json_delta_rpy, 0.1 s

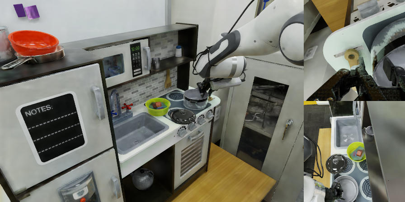R 744 -353 113, 34 -15 -93, 40 92 0, 36. Camera 199 424 584, 69 -54 -48, -63 -78 -4

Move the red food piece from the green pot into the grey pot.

{"arm": {"position": {"x": 0.3, "y": 11.3, "z": 12.4}, "rotation": {"roll": -0.4, "pitch": -1.1, "yaw": 0.1}}}
